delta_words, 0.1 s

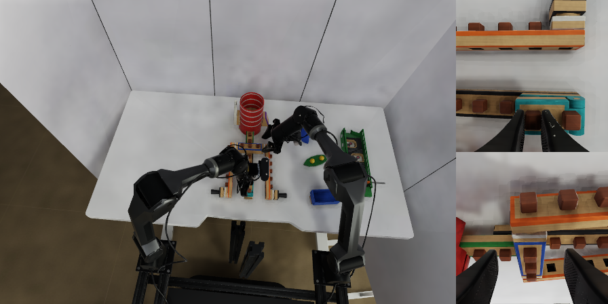R 153 918 558, -50 86 3, -7 0 -100, 54. L 84 923 399, 28 95 10, -6 12 -99, 13. Camera 993, 1 87 49, 100 -1 0

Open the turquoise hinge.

R open 1 L up 5 near 5 tipaway 9 close 13
